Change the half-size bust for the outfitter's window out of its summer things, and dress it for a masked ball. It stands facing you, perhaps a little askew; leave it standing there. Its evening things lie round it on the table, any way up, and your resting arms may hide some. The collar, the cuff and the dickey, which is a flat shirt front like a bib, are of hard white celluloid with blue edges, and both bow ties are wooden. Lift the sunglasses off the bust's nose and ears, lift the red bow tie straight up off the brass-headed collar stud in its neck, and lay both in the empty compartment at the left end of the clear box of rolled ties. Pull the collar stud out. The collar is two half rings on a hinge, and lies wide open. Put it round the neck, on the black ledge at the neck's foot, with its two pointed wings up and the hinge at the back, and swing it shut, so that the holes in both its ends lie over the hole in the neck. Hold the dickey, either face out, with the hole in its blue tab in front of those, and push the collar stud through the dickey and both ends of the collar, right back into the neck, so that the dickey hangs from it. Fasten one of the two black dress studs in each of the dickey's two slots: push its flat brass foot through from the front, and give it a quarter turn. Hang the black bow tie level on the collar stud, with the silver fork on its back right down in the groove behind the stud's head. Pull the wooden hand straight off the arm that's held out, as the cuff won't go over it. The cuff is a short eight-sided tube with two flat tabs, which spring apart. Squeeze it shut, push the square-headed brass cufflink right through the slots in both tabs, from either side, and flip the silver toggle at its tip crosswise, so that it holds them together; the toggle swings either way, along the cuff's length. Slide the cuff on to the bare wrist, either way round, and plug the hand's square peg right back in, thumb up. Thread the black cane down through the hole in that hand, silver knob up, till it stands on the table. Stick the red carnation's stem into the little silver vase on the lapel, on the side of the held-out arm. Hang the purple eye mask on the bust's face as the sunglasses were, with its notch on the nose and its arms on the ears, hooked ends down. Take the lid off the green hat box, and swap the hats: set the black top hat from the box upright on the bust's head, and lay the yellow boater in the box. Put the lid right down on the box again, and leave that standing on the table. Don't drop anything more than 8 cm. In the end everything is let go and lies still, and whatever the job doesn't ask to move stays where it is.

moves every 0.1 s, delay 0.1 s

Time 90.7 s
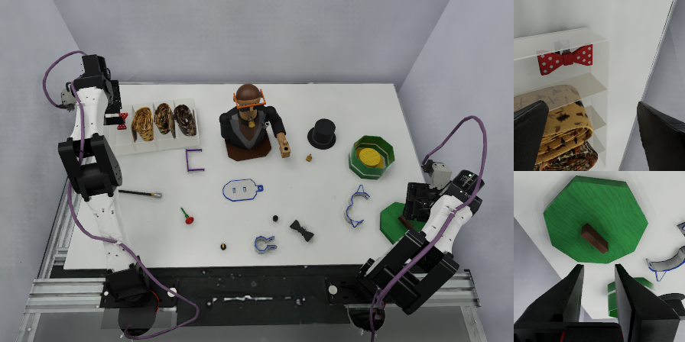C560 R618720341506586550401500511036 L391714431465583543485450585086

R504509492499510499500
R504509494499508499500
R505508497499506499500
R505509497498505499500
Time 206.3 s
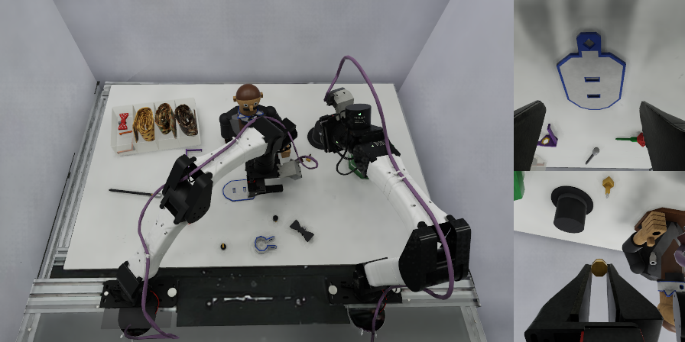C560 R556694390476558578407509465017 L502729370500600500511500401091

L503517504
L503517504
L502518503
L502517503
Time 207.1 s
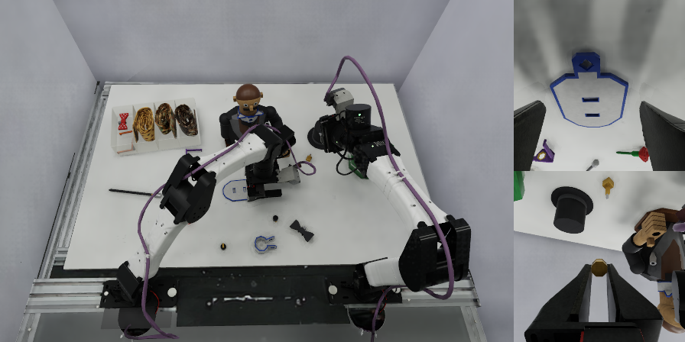C560 R556694390476558578407509465017 L502736369500600500511500401091

L501509502
L501507502
L501506502
L501505502
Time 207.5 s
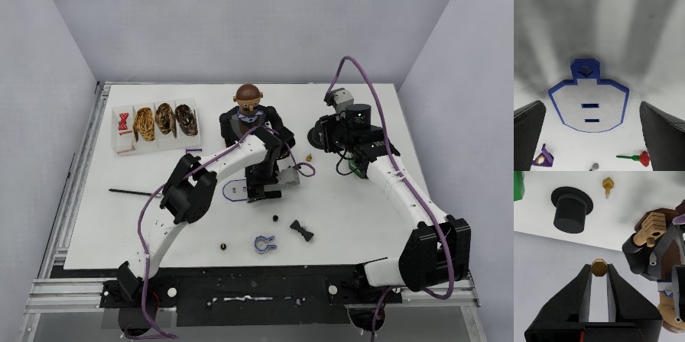C560 R556694390476558578407509465017 L502737369500600500511500401091

L501504502
L501503501
L501502501500500500460
L501500501500500500460
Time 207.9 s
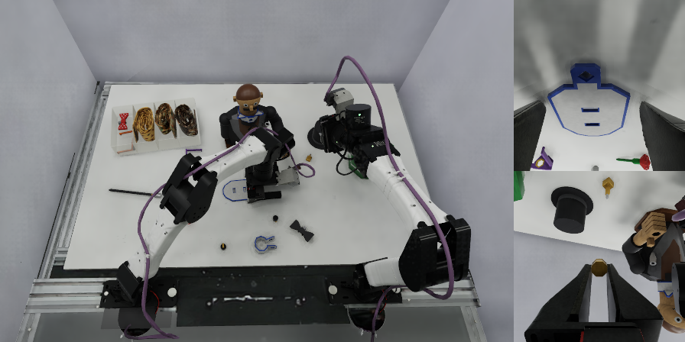C560 R556694390476558578407509465017 L502738370500600501511501401086

L500500501500500500460
L501500501500500500460
L501500500500500500460
L501500500500500500460
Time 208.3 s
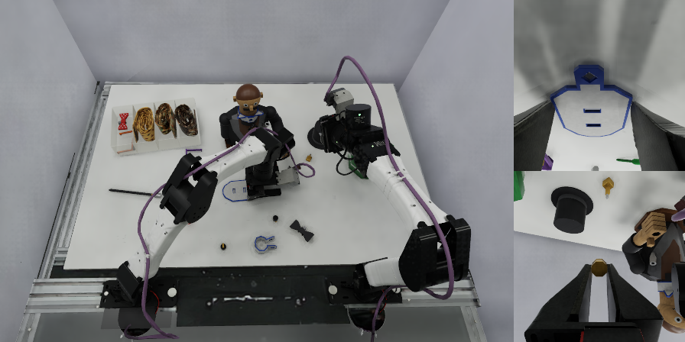C560 R556694390476558578407509465017 L502738370500600501511501401074

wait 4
L500496500
L499492499499500501490
L499484499
L498477498
L497471497
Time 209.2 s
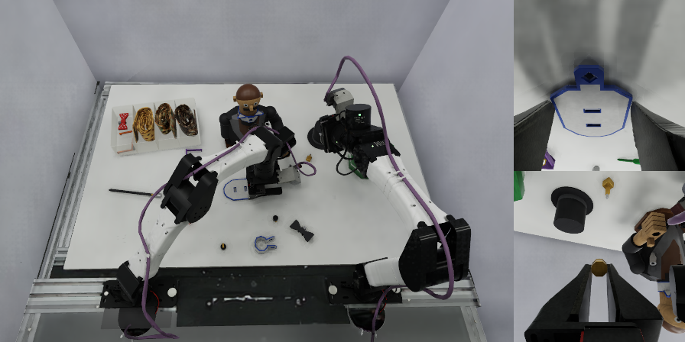C560 R556694390476558578407509465017 L503738370501600501511501401074

L497468497499500501490
L497474497
L496483496
L493494493
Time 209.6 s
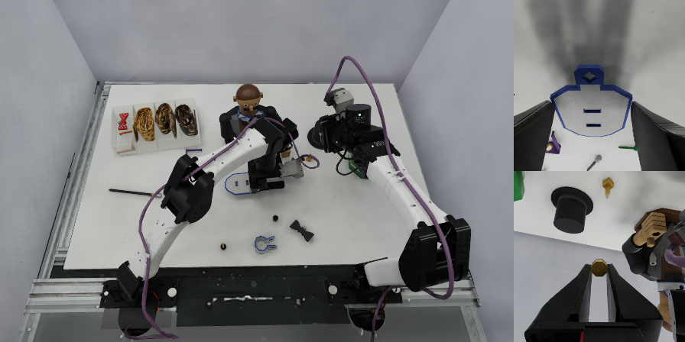C560 R556694390476558578407509465017 L504730372502600503512503401074

L493496494
L495496495
L496496496
L497497496
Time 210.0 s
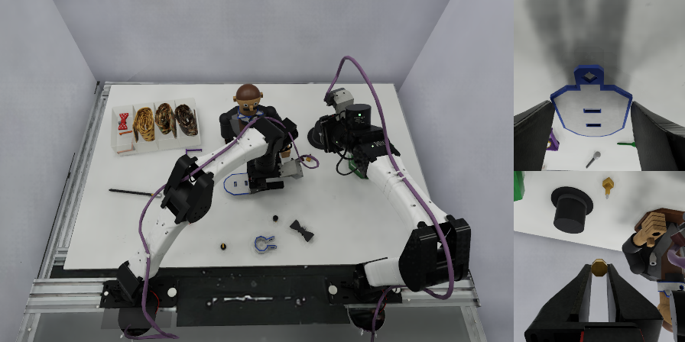C560 R556694390476558578407509465017 L503729371501600502512501401074

L497497498
L499497499
L499497500
L500497500
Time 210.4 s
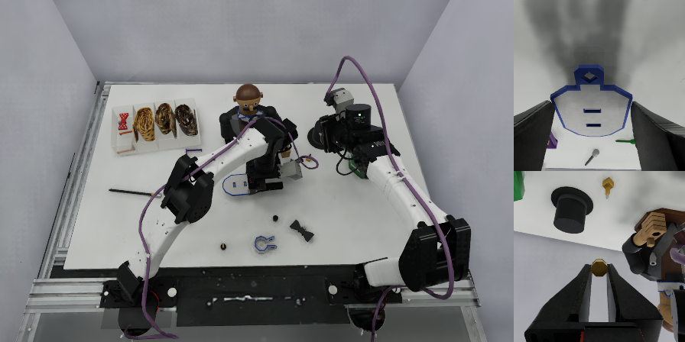C560 R556694390476558578407509465017 L503729370500600500512500401074

L500497500
L500497500
L500498500
L500498500
L500498500
L500498500
L500498500
L501497501
L501497501
L502496501
L502496501
L501497501
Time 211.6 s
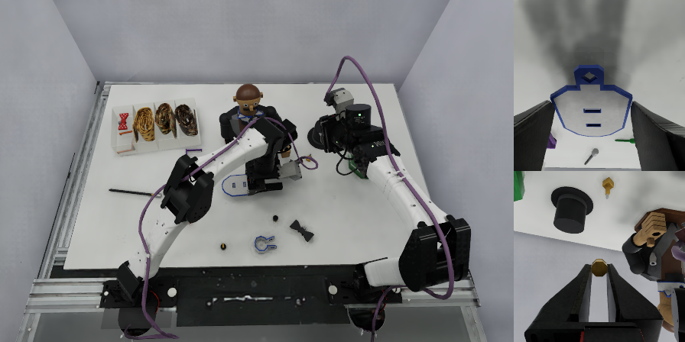C560 R556694390476558578407509465017 L502729370499600500512500401074

L501498501
hold
hold
hold
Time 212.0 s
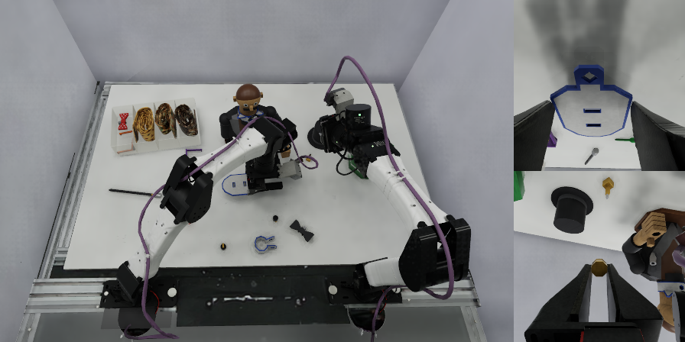C560 R556694390476558578407509465017 L502728370500600501512501401074

L501499501501500497490
R500499500 L502498501502500494490
R497499497501498501490 L501496498502500491490
R493499495501497502490 L503494497503501488490
R488498490502493503490 L504490494504501481490
R483493486503490504490 L503488491504502477490
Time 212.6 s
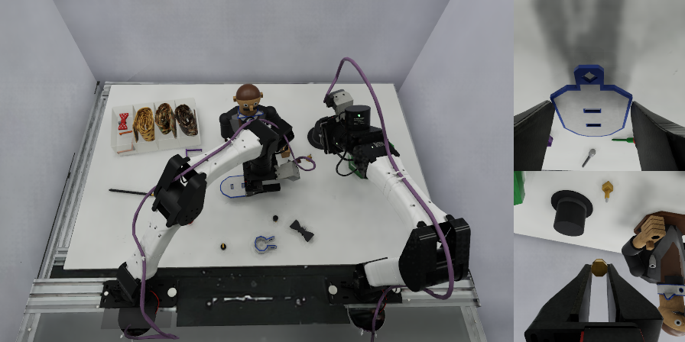C560 R556695389476559577407508465017 L501727367505600502512502401074

R474488478506484507490 L500483486504502472490
R467483471508479509490 L502478485504503468490
R459483465508475510490 L505480486504503468490
R456482463508473511490 L507484488503504469490
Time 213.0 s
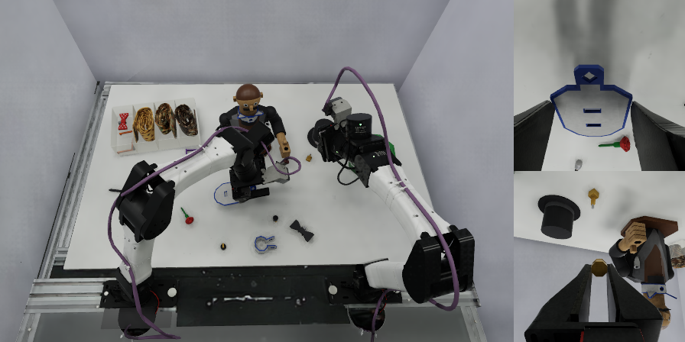C560 R552696383466557575410505456017 L496721359525597505513502401074

R460484469507476509490 L511491493502504474490
R461486468507476510490 L510493492502504475490
R461487467507475510490 L509490490502504475490
R459487463508473511490 L506486486502504473490
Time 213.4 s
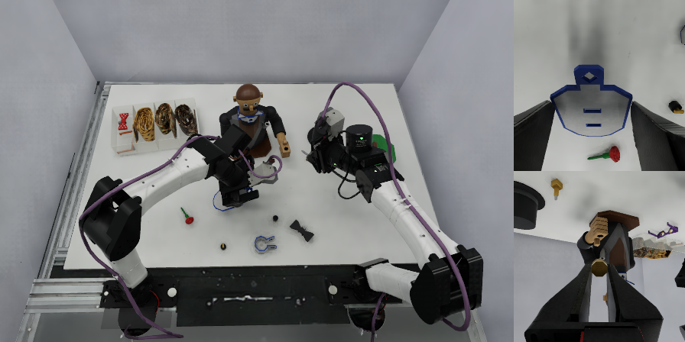C560 R543694373447550569421500439017 L494716354546588507513501401074

R457484461508472512490 L506480485503504471490
R466484470507477510490 L509484492503504476490
R465484469507477510490 L509485491502504476490
R465485467507476510490 L509486490501504476490
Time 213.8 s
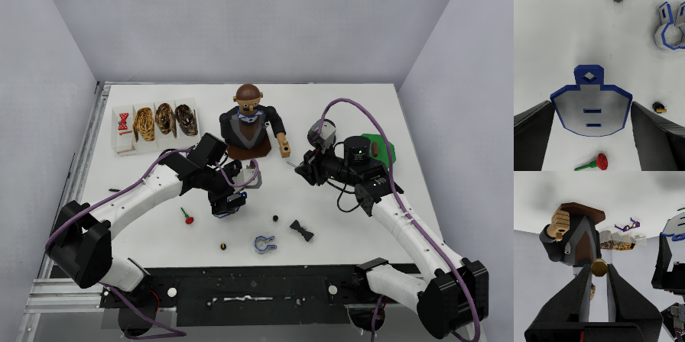C560 R533693364430542558435496424017 L492711348564576509512502401074

R469488469506479509490 L506491491500503480490
R468486466507477510490 L506486489501503478490
R467484465508477510490 L507482490502504476490
R472486470507480509490 L506488492501504480490
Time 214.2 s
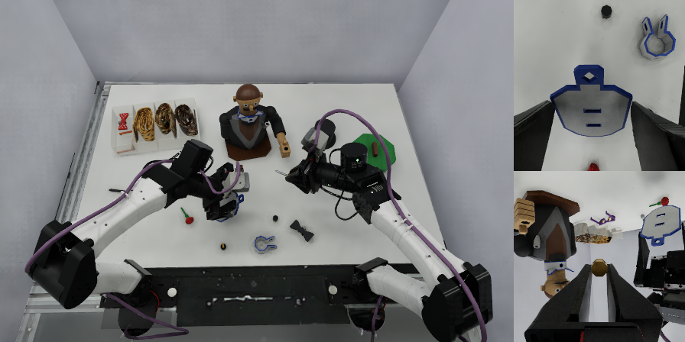C560 R526692356419535546449495414017 L490708344576564509511501401074

R469485467507478510490 L504483489501504477490
R469485465507478510490 L505478486502504474490
R474487470505481509490 L504484487501504478490
R472487465505479509490 L503479485502505477490
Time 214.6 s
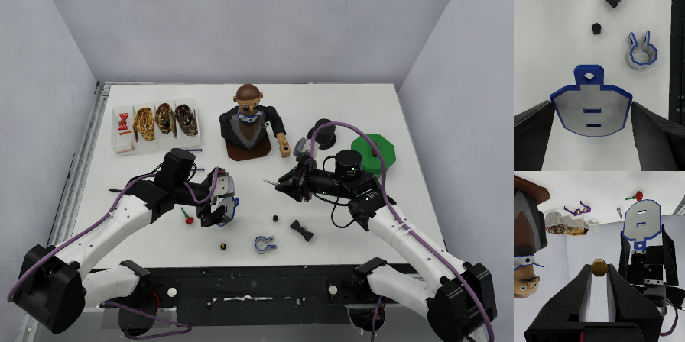C560 R518691348410528533465496406017 L488705339586549511512501401074

R473486467505480510490 L504477487502506477490
R473488465504480509490 L501482485500505478490
R474489465503480509490 L500482485500505480490
R479490471502483508490 L502482487501505482490
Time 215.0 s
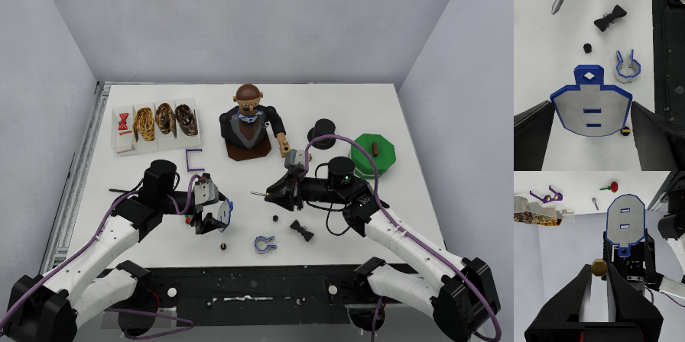C560 R511689340404520518481499402017 L487701334594532511511501401074

R483493476501485507490 L502485490501505484490
R485494478501487506490 L501489492500505487490
R488494481500488505490 L501492495500504489490
R490495482500490504490 L501494496500504491490
